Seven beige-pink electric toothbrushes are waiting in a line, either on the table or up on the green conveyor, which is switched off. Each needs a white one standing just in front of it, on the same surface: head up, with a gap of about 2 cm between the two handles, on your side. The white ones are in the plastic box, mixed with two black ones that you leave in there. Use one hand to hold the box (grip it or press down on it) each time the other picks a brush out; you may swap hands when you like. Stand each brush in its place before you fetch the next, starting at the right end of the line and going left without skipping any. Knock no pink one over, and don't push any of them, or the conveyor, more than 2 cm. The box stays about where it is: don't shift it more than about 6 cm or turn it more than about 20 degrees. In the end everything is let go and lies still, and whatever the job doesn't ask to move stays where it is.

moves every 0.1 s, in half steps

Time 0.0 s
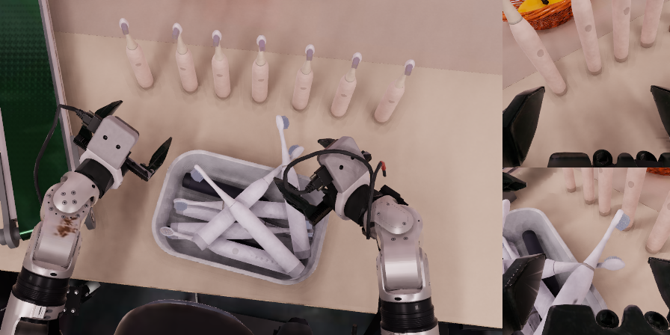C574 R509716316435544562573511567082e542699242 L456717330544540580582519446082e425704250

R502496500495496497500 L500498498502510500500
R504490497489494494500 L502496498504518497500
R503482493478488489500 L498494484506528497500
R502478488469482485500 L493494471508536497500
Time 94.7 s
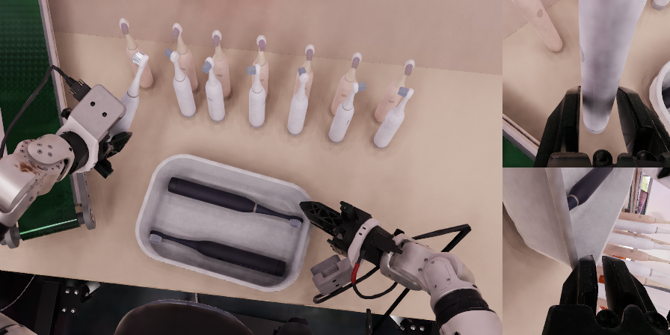C574 R510725300422537551469407520006e556681244 L448716327537573557577509437024e409676264

R501510494 L493506535527464476490
R501510492 L493506535529464477490
R501510492 L493508531529464479490
R501510494 L495504531529466481490
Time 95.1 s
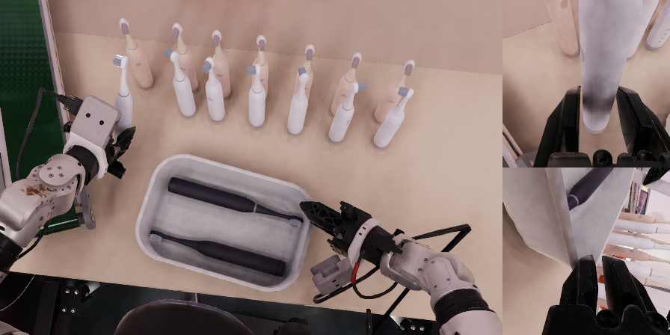C574 R510725300422537551469407520006e556681243 L448722331532561573590505457024e410684260

R503510493 L492494526524476488490
R503512493 L493492521523478490490
R501510494 L495494517523478492490
R501510492 L498500512521478491490
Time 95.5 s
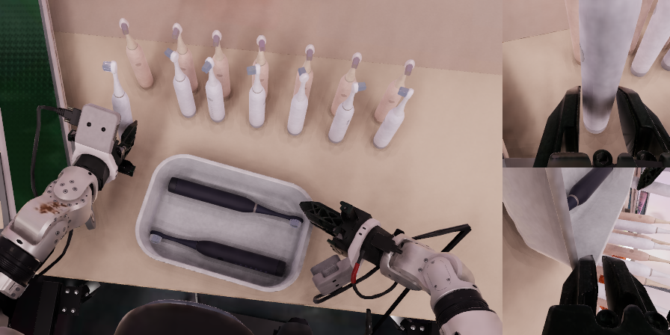C574 R510725300422537551469407520006e556681243 L447724334524551583596504471024e413691257

R501510492 L496492511516486496490
R501510494 L497496509514488496490
R501510494 L499500508515486494490
R501510492 L501502506515486494490
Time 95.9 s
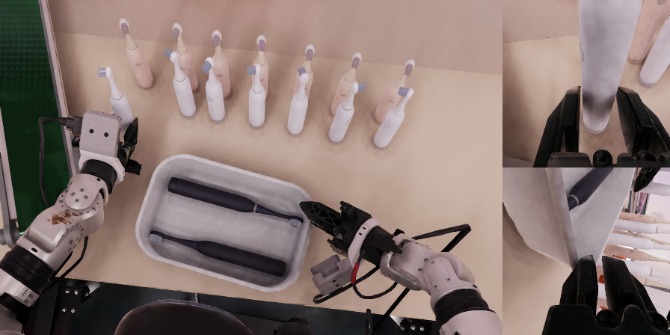C574 R510725300422537551469407520006e556681243 L447726335517544588598502480024e416695255

R501510492 L499498506516488496490
R501510494 L499496506514492496490
R503510493 L501494504508496497490
R501510494 L498490502
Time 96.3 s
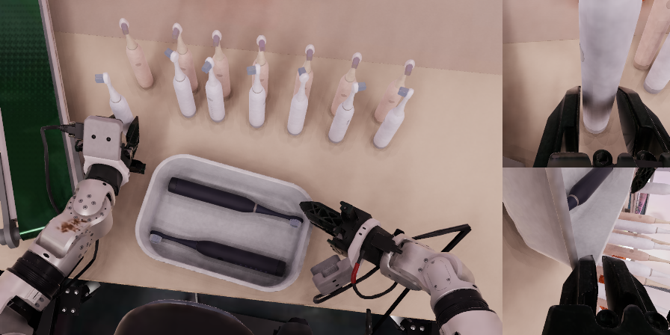C574 R510725300422537551469407520006e556681243 L447727336513539591599501485024e418698254

R501510492 L500490502
R501510492 L502490502
R501510494 L502490500
R503510493 L502490500
R503510493 L500492502
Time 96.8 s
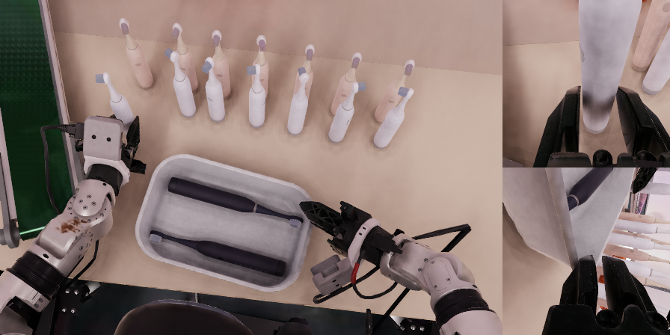C574 R510725300422537551469407520006e556681243 L447726336513538591599501485024e418698254

R501510492 L498496502
R501510492
R501510494
R503510493
R503512493
R501510494
R501510492 L501502508
R501510492 L502502516
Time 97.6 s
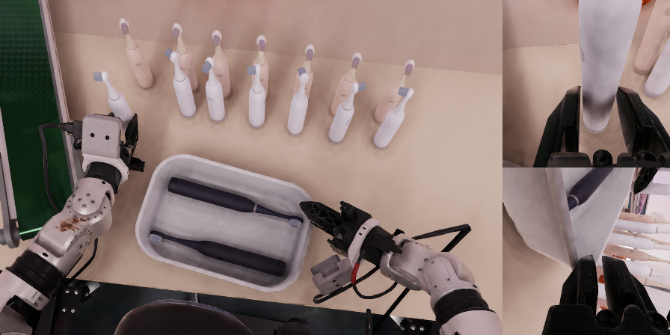C574 R510725300422537551469407520006e556681243 L446725337512538592599502486024e418698255

R501510494 L505510534502498498490
R501512494 L513518545
R501510492 L511524547
R501510494 L506526542498500500490
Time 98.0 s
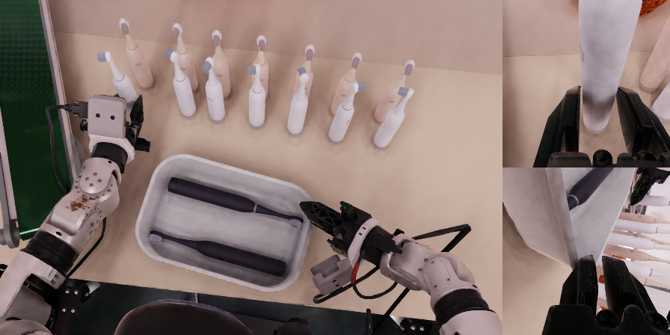C574 R510725300422537551469407520006e556681243 L448727345512537592599500487024e423699261

R501510492 L506528523
R501512494 L504524510
R501510492 L506518501
R501510492 L508510501
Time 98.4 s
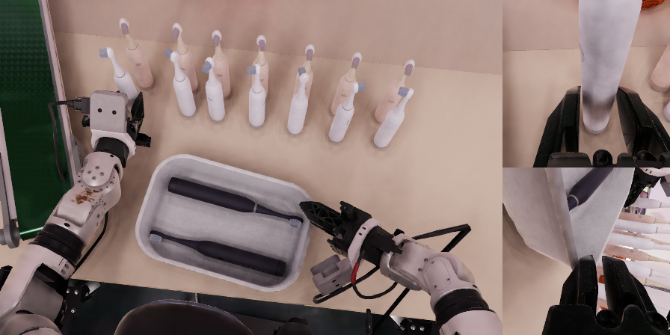C574 R510725300422537551469407520006e556681243 L447730347511538592599500488024e426699263

R501510492 L510506500502504500519
R503512493 L510504500500504500519
R503512493 L510504498500502500515
R501510492 L512504498
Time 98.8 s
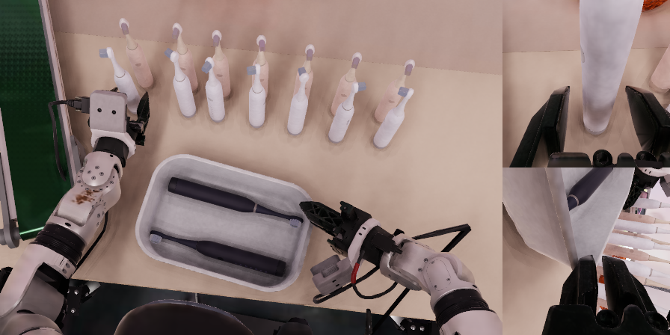C574 R510725300422537551469407520006e556681243 L447731347512537592599499488041e426699263

R501510492 L512504498
R501510492 L508502499
R503512493 L504500499
R501496494 L500488484
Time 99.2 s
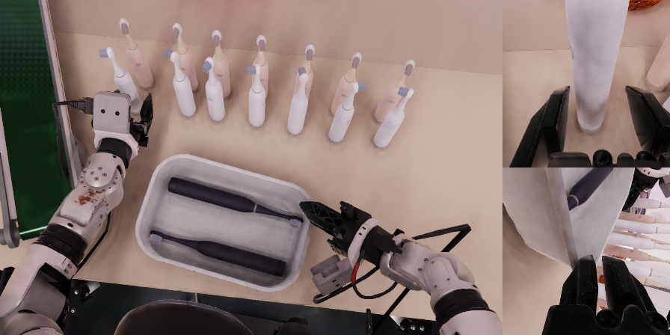C574 R510725300422537551468407520006e556680243 L448731347513537592599500486041e426699262

R501482492 L497476470
R501460492 L494460448
R498438498 L491448439
R493428505503500508500 L495448442
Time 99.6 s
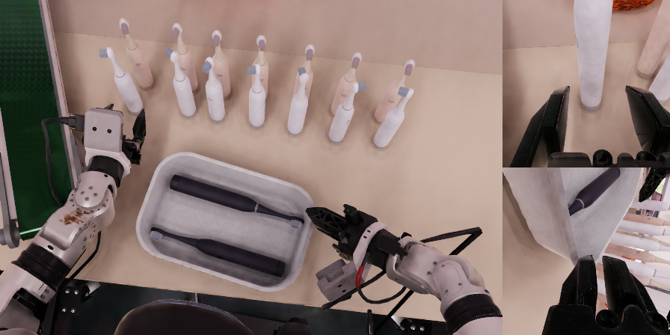C574 R512722297425545548462411525007e558676241 L447725337513538592599501486041e419698256

R485426510506500511500 L499452454
R488442512507500509500 L498466472
R490456512507500509500 L495478483
R492466511507500509500 L495490493
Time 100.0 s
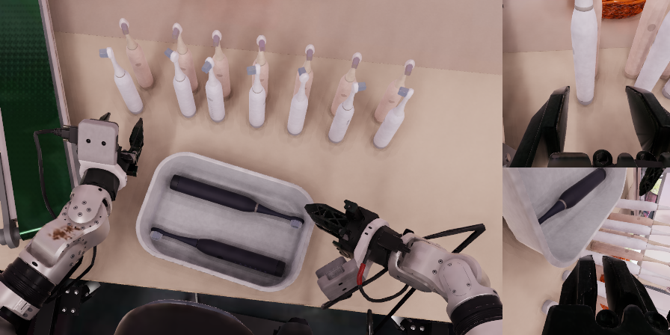C574 R512717297425545548463411525007e560673240 L447720333514536592599499485041e415696252

R494470511507500509500 L493498497
R494472511507500507500 L492500499
R494472511507500507500 L492502499
R494472513507500507500 L492502499
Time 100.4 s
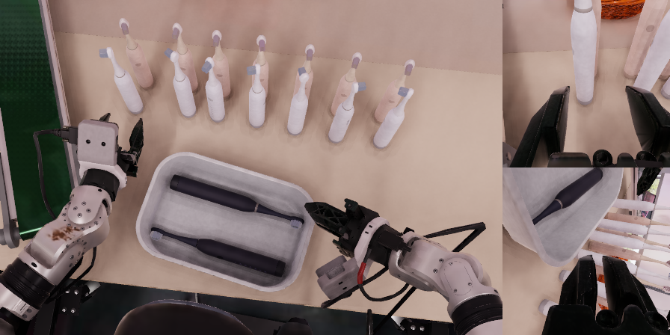C574 R511716298424543548464410524007e560673240 L447719332514536592599499485041e415696252

R495480509505500507500 L492502499
R497488505503500506500 L493502497
R501494504 L496502499
R501498504
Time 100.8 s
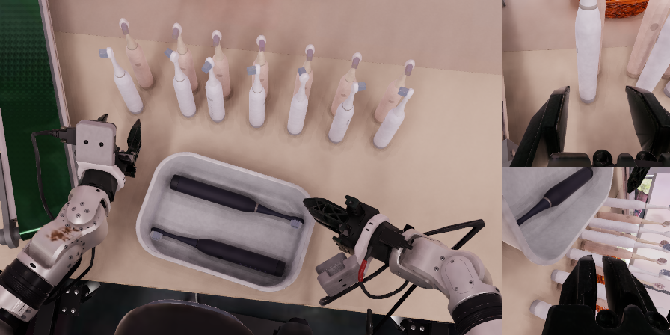C574 R511714299423541549466409523007e560673240 L447720332513537592599499486041e415696252

hold
hold
hold
hold
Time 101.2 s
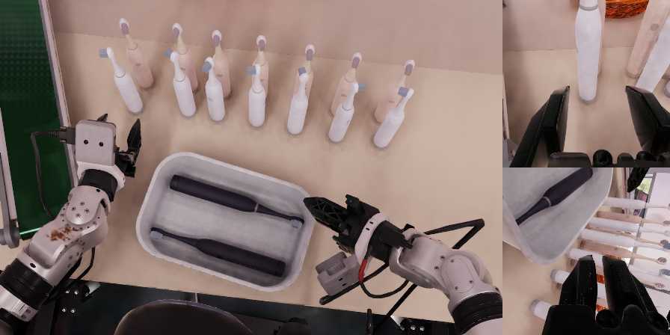C574 R511714299423540549467409523007e560673241 L447720332513537592599499486041e415696252

hold
hold
hold
hold
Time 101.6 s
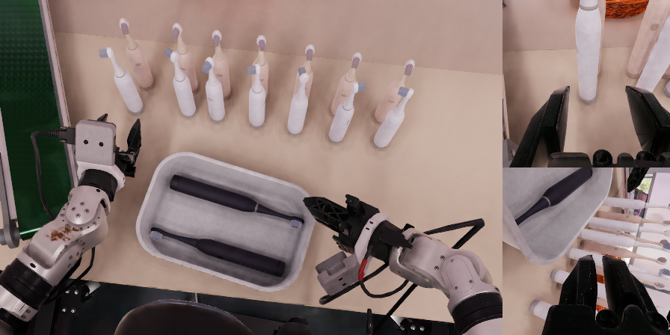C574 R511714299423540549467408523007e560673241 L447720332513537592599499486041e415696252

hold
hold
hold
hold
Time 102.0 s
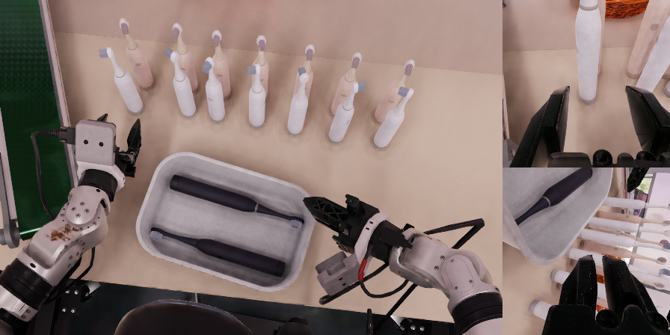C574 R511714299423540549467408523007e560673241 L447720332513537592599499486041e415696252

done
